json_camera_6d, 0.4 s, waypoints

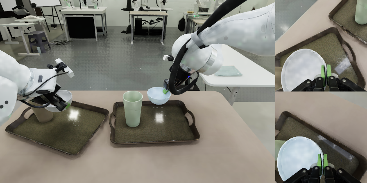R 144 -1 810, -42 63 65, 78 -11 61, 6. L -280 52 616, 17 39 91, 77 53 -37, 6. Camera 568, 2 -83 -55
{"right": {"position": [0.144, -0.001, 0.810], "rotation": [-0.455, -0.768, 0.450, 0.784, -0.106, 0.612], "gripper": 0.006}, "left": {"position": [-0.280, 0.052, 0.616], "rotation": [0.620, -0.757, 0.206, 0.766, 0.527, -0.368], "gripper": 0.006}}

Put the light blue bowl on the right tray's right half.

{"right": {"position": [0.202, 0.059, 0.772], "rotation": [-0.381, -0.795, 0.472, 0.834, -0.075, 0.547], "gripper": 0.000}, "left": {"position": [-0.237, 0.113, 0.683], "rotation": [0.579, -0.780, 0.235, 0.804, 0.501, -0.320], "gripper": 0.001}}
